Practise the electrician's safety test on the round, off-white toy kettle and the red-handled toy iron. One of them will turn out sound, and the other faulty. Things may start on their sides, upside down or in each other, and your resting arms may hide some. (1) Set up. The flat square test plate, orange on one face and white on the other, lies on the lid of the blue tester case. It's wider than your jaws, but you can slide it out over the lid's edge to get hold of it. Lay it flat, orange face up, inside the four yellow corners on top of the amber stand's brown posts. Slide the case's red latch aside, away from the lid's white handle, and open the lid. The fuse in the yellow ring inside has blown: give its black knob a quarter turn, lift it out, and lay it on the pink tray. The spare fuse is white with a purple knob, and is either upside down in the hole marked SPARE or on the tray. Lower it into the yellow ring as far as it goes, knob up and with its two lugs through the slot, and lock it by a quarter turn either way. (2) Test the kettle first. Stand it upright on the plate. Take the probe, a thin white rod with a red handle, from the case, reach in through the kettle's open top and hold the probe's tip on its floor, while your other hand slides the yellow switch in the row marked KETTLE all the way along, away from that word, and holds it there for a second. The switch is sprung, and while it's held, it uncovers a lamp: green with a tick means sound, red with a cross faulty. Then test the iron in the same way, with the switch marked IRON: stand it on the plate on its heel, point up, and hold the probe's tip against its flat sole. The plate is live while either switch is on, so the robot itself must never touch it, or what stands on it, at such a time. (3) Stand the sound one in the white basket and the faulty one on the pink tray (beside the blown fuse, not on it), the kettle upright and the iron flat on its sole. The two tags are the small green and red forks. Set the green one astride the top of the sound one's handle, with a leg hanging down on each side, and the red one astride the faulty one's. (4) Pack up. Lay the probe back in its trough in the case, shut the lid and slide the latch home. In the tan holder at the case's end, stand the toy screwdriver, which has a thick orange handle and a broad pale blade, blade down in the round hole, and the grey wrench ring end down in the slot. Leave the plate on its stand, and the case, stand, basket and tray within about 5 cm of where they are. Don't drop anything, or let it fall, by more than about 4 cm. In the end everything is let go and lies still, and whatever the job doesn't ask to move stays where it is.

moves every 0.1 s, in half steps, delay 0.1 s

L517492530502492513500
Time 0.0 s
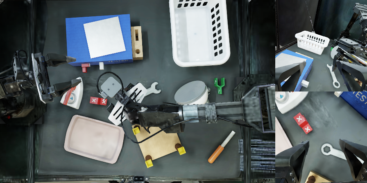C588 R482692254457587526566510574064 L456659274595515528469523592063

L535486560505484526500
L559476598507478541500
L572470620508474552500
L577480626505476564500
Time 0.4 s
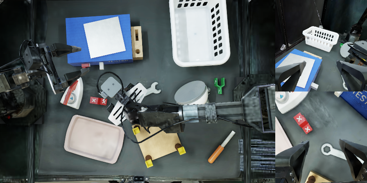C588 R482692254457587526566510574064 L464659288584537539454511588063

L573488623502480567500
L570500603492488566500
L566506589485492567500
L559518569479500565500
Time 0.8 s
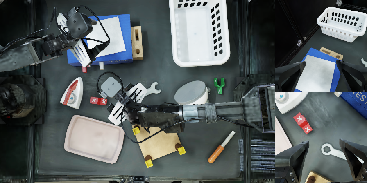C588 R482692254457587526566510574064 L475662305560566544448491585063

L557524556476506564500
L550534537470514562500
L545540525465518559500
L537552510459526555500
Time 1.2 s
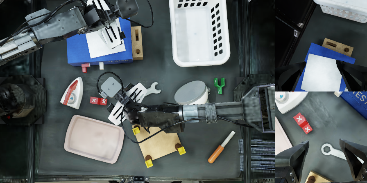C588 R482692254457587526566510574064 L485673314523594525463485592063

L531560501457530550500
L521550498468520532500
L512536501481510515500
L510504503493504502500
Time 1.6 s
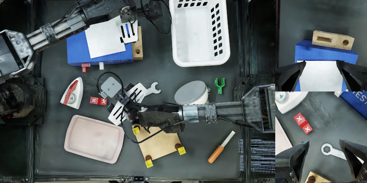C588 R482692254457587526566510574064 L489688313498600501479499598063

L507484506
L504470507504500495500
L505466505504500493500
L505468505504498493500
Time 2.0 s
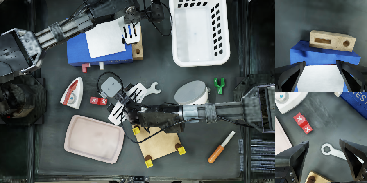C588 R482692254457587526566510574064 L489690313497600499480500598063

L503470505504498493500
L503470505504498495500
L503480503
L499488502
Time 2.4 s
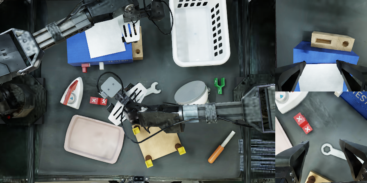C588 R482692254457587526566510574064 L490687313499600501480499598063

L500496500
hold
hold
hold
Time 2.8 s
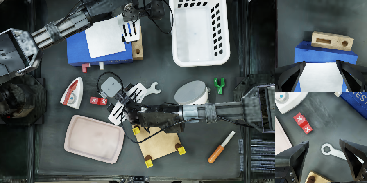C588 R482692254457587526566510574064 L490686314500600501480499598063

hold
L490508497
L483516495
L484516498
L488510499
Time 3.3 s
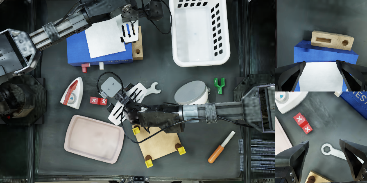C588 R482692254457587526566510574064 L488687313500600501479499598063

L494518498
L496528499
L497534497
L495536496
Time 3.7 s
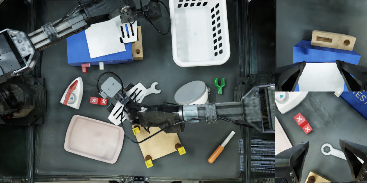C588 R482692254457587526566510574064 L488689313501600502479499598063

L494528498
L497522497
L495516496
L495518496
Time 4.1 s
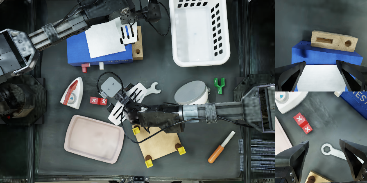C588 R482692254457587526566510574064 L488691313501600502479498598063

L474518490
L451518488
L439506487
L437500486
L435502486
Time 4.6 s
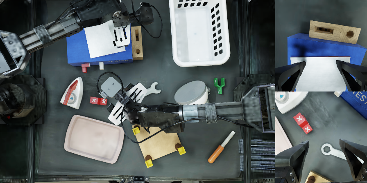C588 R482692254457587526566510574064 L479692311500600501479499598063

L435502486
L436502484
L436504484
L434506483
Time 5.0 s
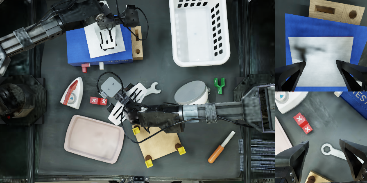C588 R482692254457587526566510574064 L468692309500600501479499598063

L436506484
L436508484
L437508482
L458510488
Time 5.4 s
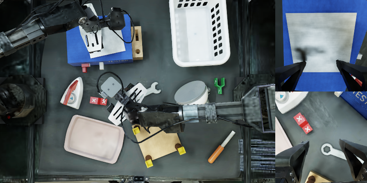C588 R482692254457587526566510574064 L458691307501600502479498598063

L479510492
L491512493
L495510495
L497508497
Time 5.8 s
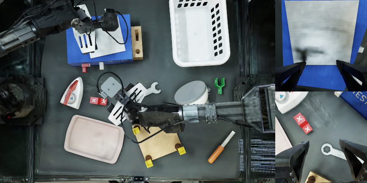C588 R482692254457587526566510574064 L455691306501600502479498598063

L495510496
L497508497
L499508498
L500506500
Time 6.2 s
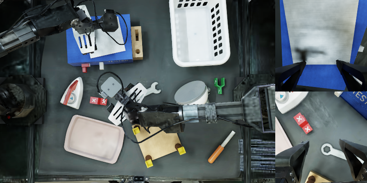C588 R482692254457587526566510574064 L455692306500600502479498598063

L500504500
L500504500
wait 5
L522498496500506500500
L540496493500512500500
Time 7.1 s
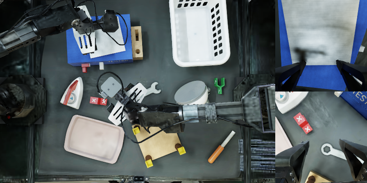C588 R482692254457587526566510574064 L455693306499600501480499598063

L557492491500516500500
L564490487501518498500
L566490486501520498500
L566488488501520498500
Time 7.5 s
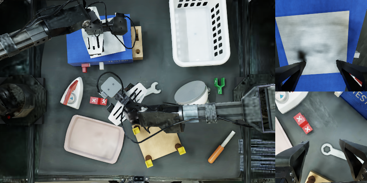C588 R482692254457587526566510574064 L464692305499600500489499599063

L546490490501512498500
L525492493501506498500
L513492498
L509492498
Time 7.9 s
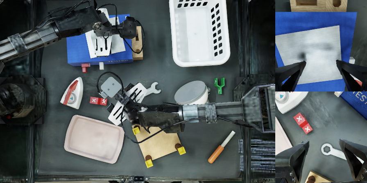C588 R482692254457587526566510574064 L468692304498600500494500600063

L509498496
L509506498
L507504496
L507500496
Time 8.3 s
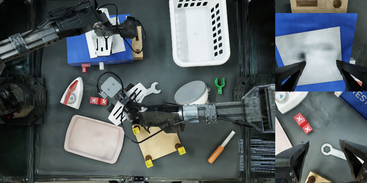C588 R482692254457587526566510574064 L469692304499600500494500600063

L504500495
L504500495
L483500493
L465500492
L448498492
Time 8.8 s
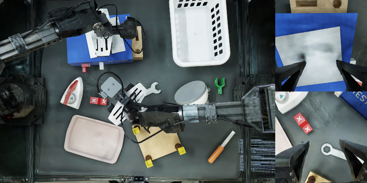C588 R482692254457587526566510574064 L468693303500600501495499600063

L441498494
L438498499
L437498501
L456498500
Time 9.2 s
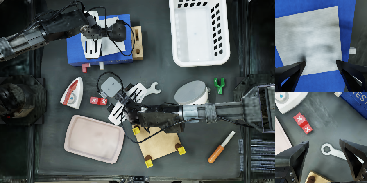C588 R482692254457587526566510574064 L458693302499600500496500600063

L477498502
L490498499
L494498500
L494498500
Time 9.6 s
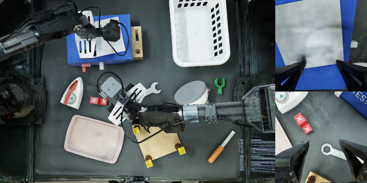C588 R482692254457587526566510574064 L456693302499600500495500600063

L495498503
L497498503
hold
hold
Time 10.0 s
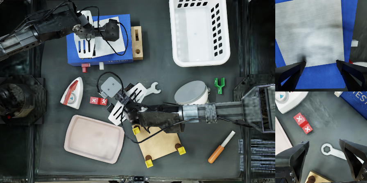C588 R482692254457587526566510574064 L455693302499600500495500600063

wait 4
L508492502
L516484502
L551484517501494498500
L582490527501490498500
L606498530500488500500
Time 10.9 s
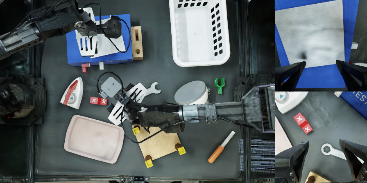C588 R482692254457587526566510574064 L461690305500600501491499600063

L618500530500488500500
L620500532500488500500
L614498530500488500500
L588498521501492498500
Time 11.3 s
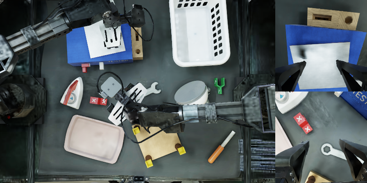C588 R482692254457587526566510574064 L480691312499600500482499598063

L563502512501494498500
L538508505
L523516498
L516516494
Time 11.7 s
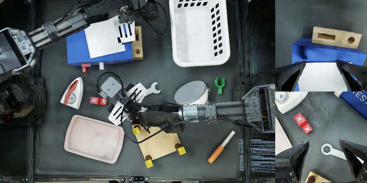C588 R482692254457587526566510574064 L486693314498600500479500598063

L514516494
L510512493
L507510490
L507506491
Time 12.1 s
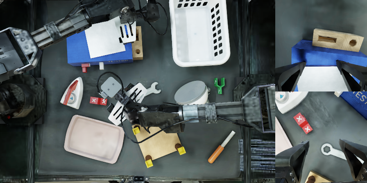C588 R482692254457587526566510574064 L487694315499600501479499598063

L507506490
L509506490
L509506490
L507506491
L507506491
L507506491
L507506491
L507506491
L507506491
L507506491
L507504491
L507506491
L507506491
L507504491
L495502488
L483500485
L466500480
L449502481
L440502483
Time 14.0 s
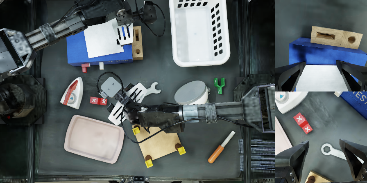C588 R482692254457587526566510574064 L483694312501600501479499598063

L437500486
L434500492
L431500493
L431502495
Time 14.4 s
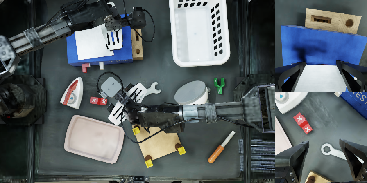C588 R482692254457587526566510574064 L475694309500600501481499598063

L430500497
L430500497
L430500497
L433500495
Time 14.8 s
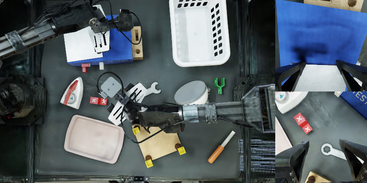C588 R482692254457587526566510574064 L464694307500600501480499598063

L433500495
L453500497
L474500503
L488500505
